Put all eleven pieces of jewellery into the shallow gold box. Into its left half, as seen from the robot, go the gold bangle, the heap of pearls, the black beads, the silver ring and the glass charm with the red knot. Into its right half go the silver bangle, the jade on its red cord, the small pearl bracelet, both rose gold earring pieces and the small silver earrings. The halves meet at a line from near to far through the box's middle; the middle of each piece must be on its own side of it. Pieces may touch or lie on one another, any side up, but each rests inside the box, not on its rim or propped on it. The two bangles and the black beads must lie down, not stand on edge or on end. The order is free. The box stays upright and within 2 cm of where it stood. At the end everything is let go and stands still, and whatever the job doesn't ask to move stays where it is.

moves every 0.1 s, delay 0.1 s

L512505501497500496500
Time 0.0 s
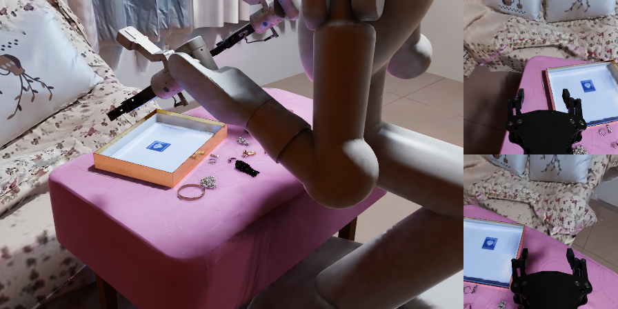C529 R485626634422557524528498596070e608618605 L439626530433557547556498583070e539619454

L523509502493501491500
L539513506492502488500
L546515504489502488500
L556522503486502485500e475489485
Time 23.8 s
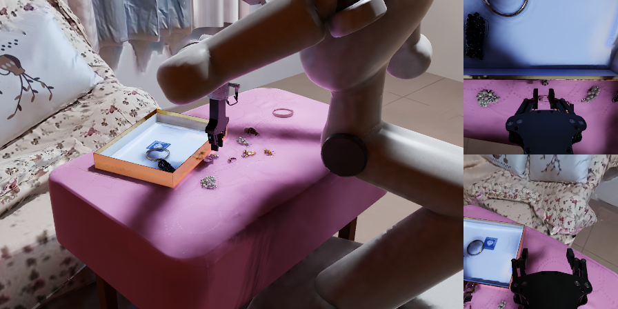C529 R485626634422557524528498596070e608618605 L489671570498600500541500591019e484588492

L504519499
L505511499e507511499
L503505502e506510500
L505503503
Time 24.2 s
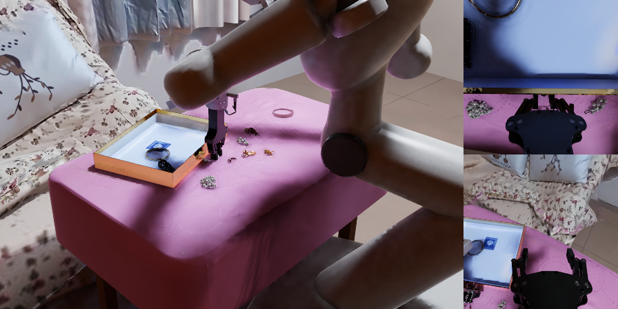C529 R485626634422557524528498596070e608618605 L488677570498600500541501591019e486591494

L503503503
L501503502
L501504501500500499494
L501504500500500499494
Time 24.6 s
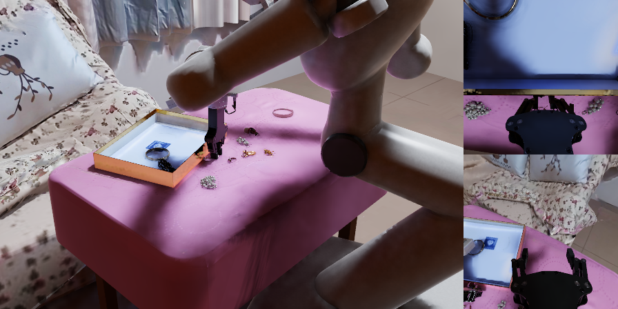C529 R485626634422557524528498596070e608618605 L488677572499600500541501591018e487592495

L502505500500501499491
L503505500500501499492
L503504500500501499494
L504503499e504506499
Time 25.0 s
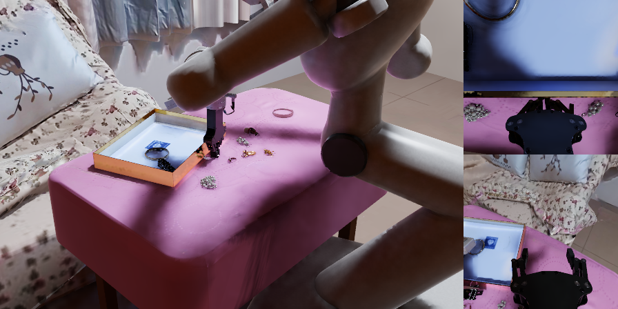C529 R485626634422557524528498596070e608618605 L488678572499600500540500592004e487592495

L504503499e504506499
L504503499
L504503499
L504503499
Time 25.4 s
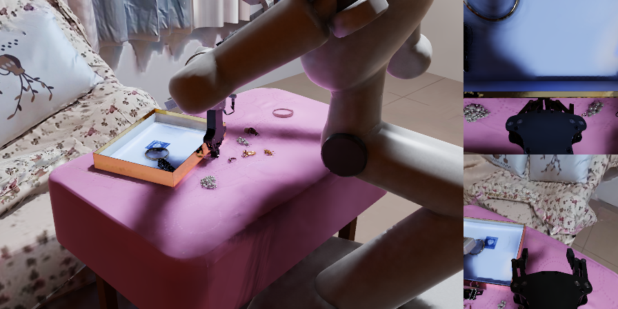C529 R485626634422557524528498596070e608618605 L488678572499600500540500592003e488593495

L504503499
L504503499
L504503499
L504503499
L504503499
L504503499
L504503499
L504499498
L504494498
L504486498
L501479500
L499486501
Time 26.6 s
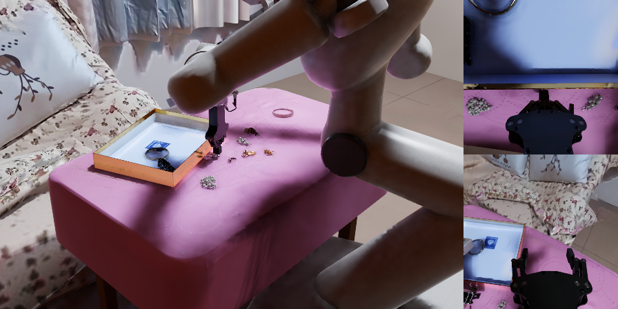C529 R485626634422557524528498596070e608618605 L489674571500600499541501591000e487592494

L499496501
L500500499
hold
L502503498500500500519
L503505497500500500519
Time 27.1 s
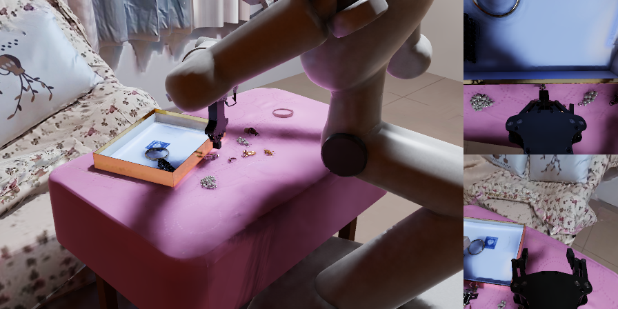C529 R485626634422557524528498596070e608618605 L489672572500600500541500591003e486591494

L503510497500500500513
L503514498
L503513498
L503511500
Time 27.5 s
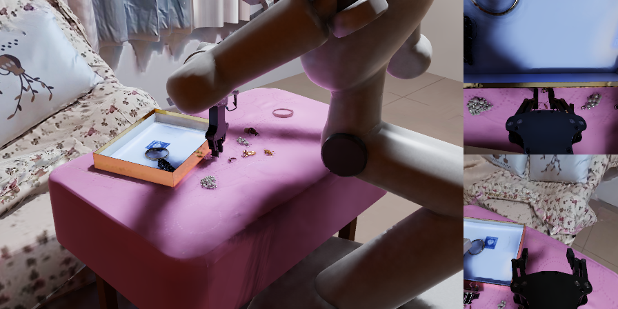C529 R485626634422557524528498596070e608618605 L489676571499600500541500591019e487592494

L502507500
L502505500
L502503500500501499494
L502503500500501499494
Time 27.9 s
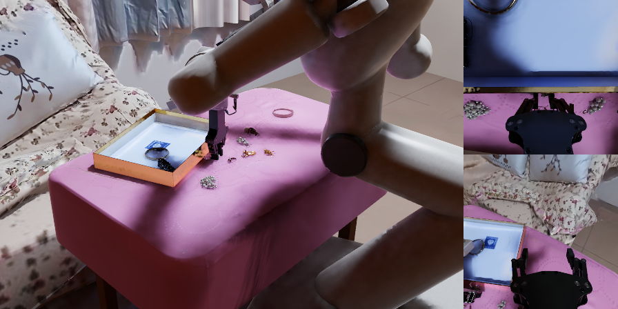C529 R485626634422557524528498596070e608618605 L489678571499600500541500591017e488593494

L502503500500501499491
L502503500499501499492
L502502501499501500494
L503502500500501500495
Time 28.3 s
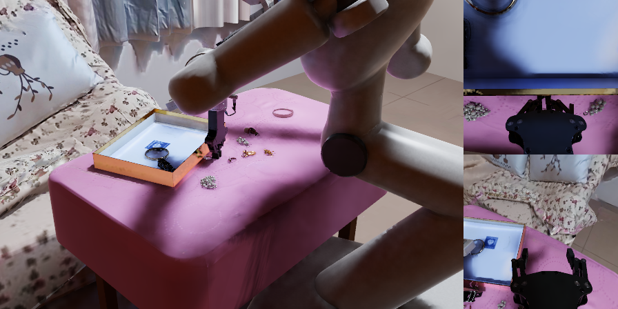C529 R485626634422557524528498596070e608618605 L489679571500600500541500591006e488593495

L502502500500501500495
L502502499500500499495
L502501499500500499504
L502501499
L502502499
L502502499
L502501499
L502501499
L502502499
L502502499
L502501499
L502486499
L501471499
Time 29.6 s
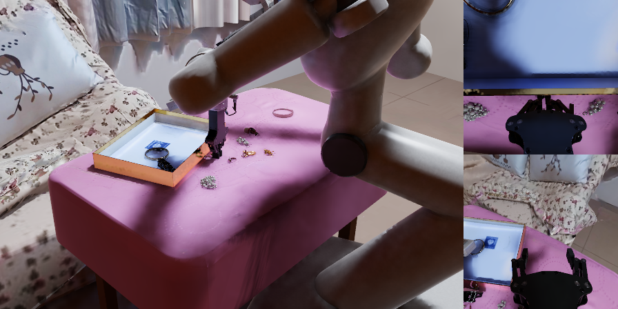C529 R485626634422557524528498596070e608618605 L490678571500600500541500591006e487592494

L491453505505503508500
L484442508509506516500
L464471515507511509500
L446503523504514500500
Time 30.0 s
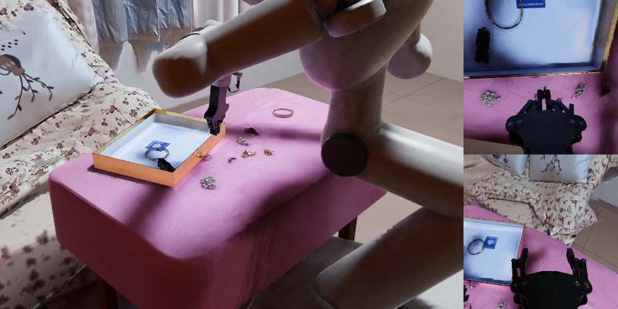C529 R485626634422557524528498596070e608618605 L483660576490599510550497586006e482584493

L455529516499512496500
L475541510497512493500e515514529
L492538504497509495500e516520519
L503530500499504498500
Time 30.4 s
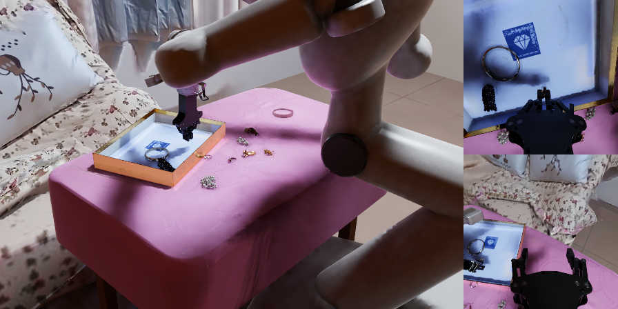C529 R485626634422557524528498596070e608618605 L468673580497600509563495578006e483583499

L506516500501503499500
L505506498
L503502498
L502502498
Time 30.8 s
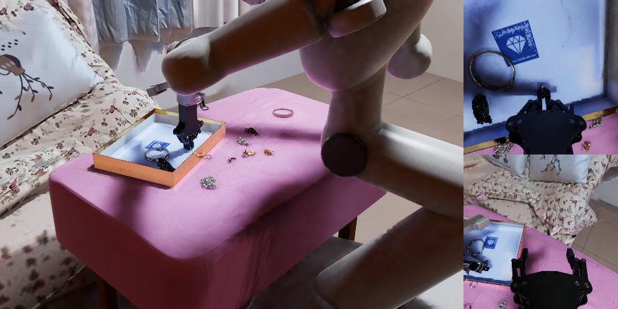C529 R485626634422557524528498596070e608618605 L470677581497599510564494576006e485586501

L502502498
L502502498
L502502498
L502502498
L501501499
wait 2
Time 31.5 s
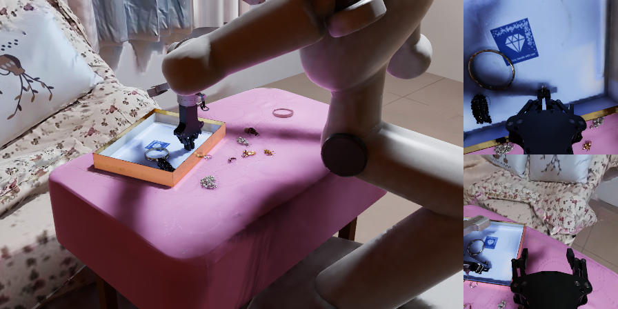C529 R485626634422557524528498596070e608618605 L470677581498599510565494576006e485586501

hold
L501499500499500500514
L501498500499500500514
L502484501501498502510
L501471500501495504500
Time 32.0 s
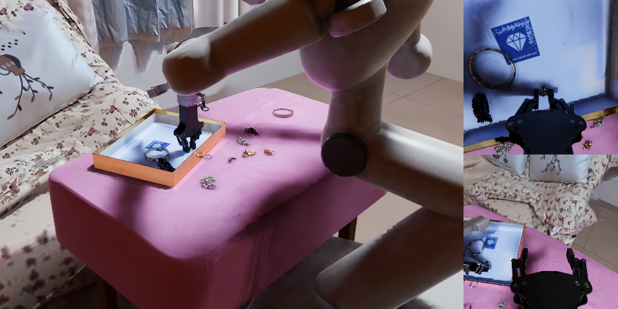C529 R485626634422557524528498596070e608618605 L471675580497600509564495576019e485587498

L512465492503489508518e495505474
L525466483504485511518e497509466
L538484477505485509511
L537496476505485510500
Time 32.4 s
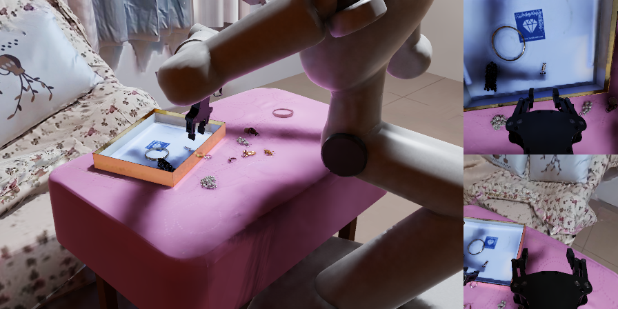C529 R485626634422557524528498596070e608618605 L478662574480597512548500588036e483587490

L532505479503489507500
L518504486502494506500
L506501494501497503500
L501500498
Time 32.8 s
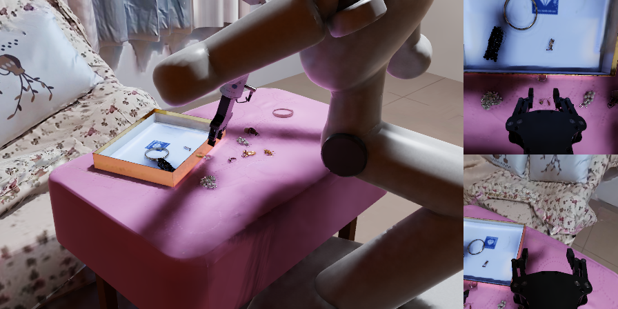C529 R485626634422557524528498596070e608618605 L488665568472595512538500592036e482587487

L498499500
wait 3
L497507500498500495500
L495514501495501489500
L492518504494501487500
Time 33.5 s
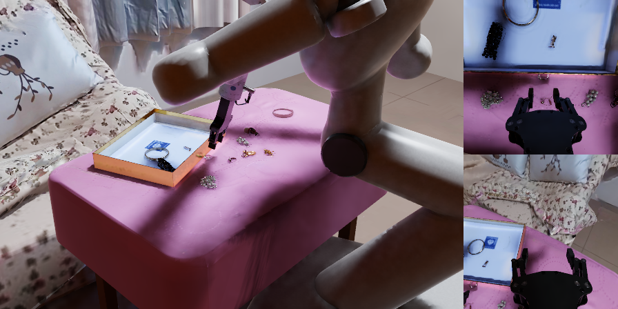C529 R485626634422557524528498596070e608618605 L488667568477597509538500592036e482587487

L492519506494500486500
L494518505495500488494
L495516504497500491494
L498513503498500495500
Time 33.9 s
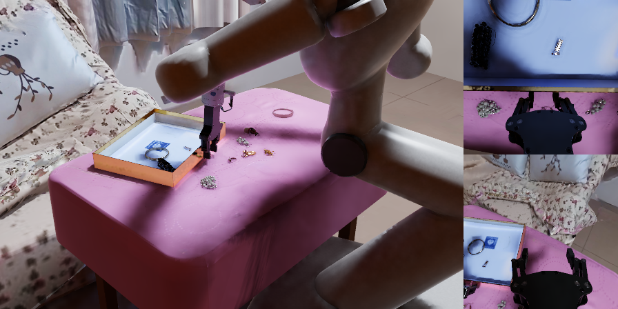C529 R485626634422557524528498596070e608618605 L484676569497600501539500592031e484588492

L499509503e508511503
L502505503500501499494e508512500
L505504501500501499494
L503502501500501500488
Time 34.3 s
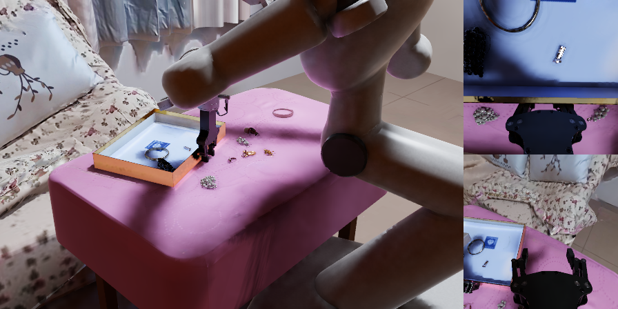C529 R485626634422557524528498596070e608618605 L483678569498600500539501592026e485590493

L502501501500501500488
L502500501500501500488
L502500501500501500489
L502500501500501499494
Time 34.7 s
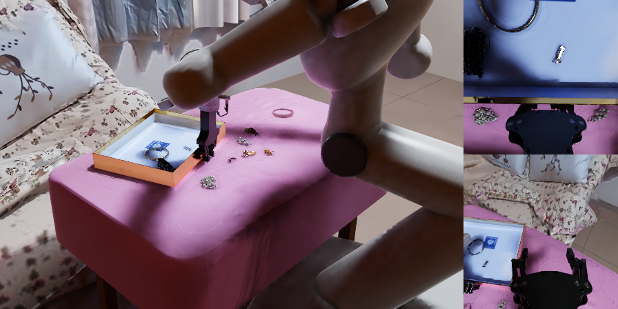C529 R485626634422557524528498596070e608618605 L483678570498600500539501592021e486590493

L502500501500500499494
L502500501500500500494
L502500501501501500504
L502500501
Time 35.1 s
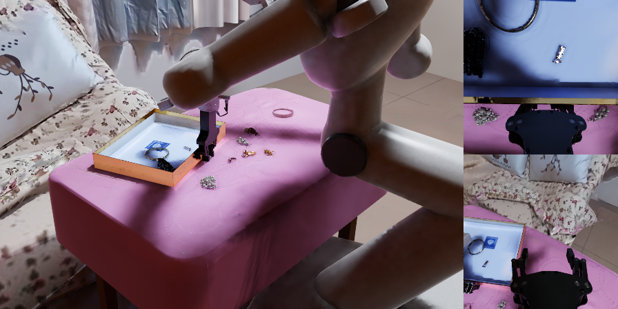C529 R485626634422557524528498596070e608618605 L483678570498600500539500592021e486590493

hold
hold
L502501500
hold
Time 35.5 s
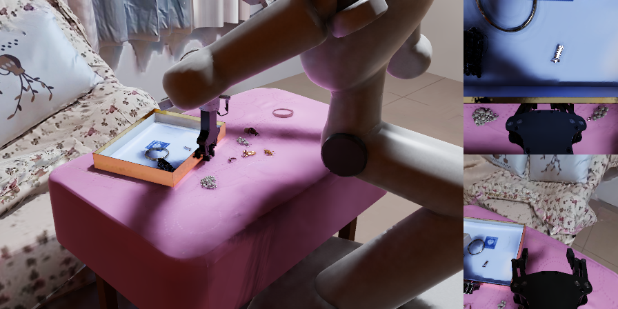C529 R485626634422557524528498596070e608618605 L483678570498600501539500592021e486590493

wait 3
L503494498
L507488497
L503475499501499504500
L498464501503499507500
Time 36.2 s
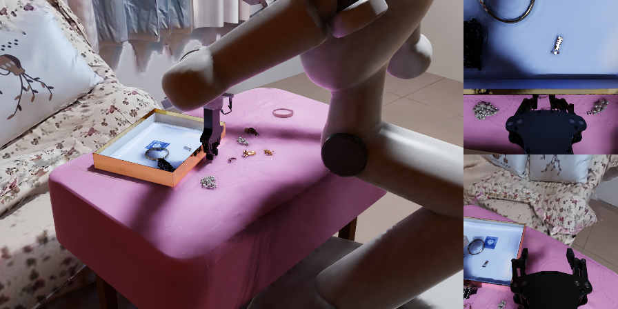C529 R485626634422557524528498596070e608618605 L486673569496600501540501592021e484588491

L491452502504500509500
L485445500504500510500
L461464496503504507500
L443487492501507502500
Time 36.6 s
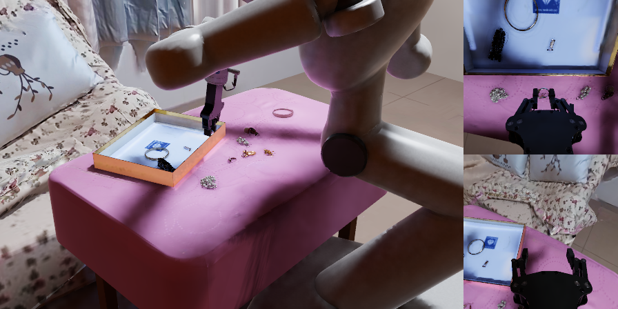C529 R485626634422557524528498596070e608618605 L482657569487599506541500591021e479579488

L451516490498507499500
L467534494498508499500
L487542495494506492500e510522515
L499542496491503486500e515526528
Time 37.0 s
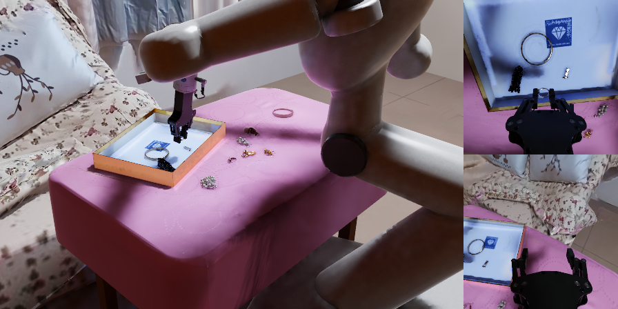C529 R485626634422557524528498596070e608618605 L464667565492600504552501585021e478578488

L504533502496501491500
L503523503
L502511501
L502503500e504506502
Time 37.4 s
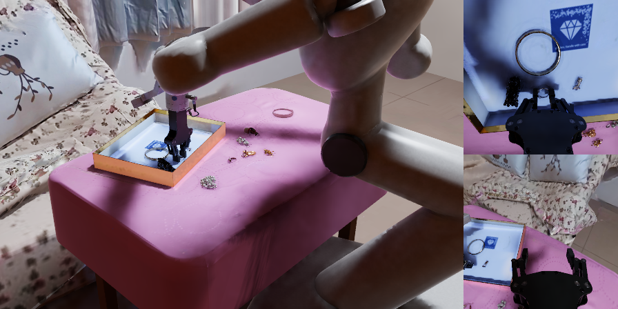C529 R485626634422557524528498596070e608618605 L465677566499600500553500585021e482584493

L501500500e503505501
L502501501
L501500500
hold
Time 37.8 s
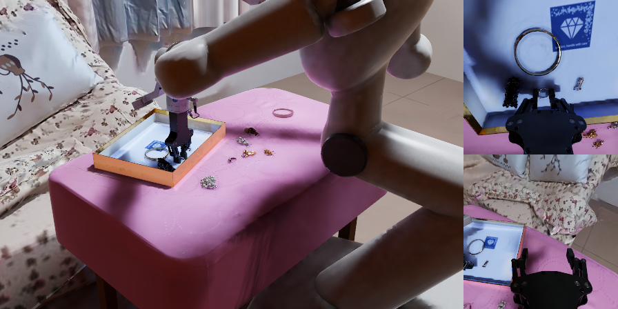C529 R485626634422557524528498596070e608618605 L465677566500600500553500585021e483585493

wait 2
L500498500499500500514
L501498500499501500512
L501483502501501501508
L500469501502500503500
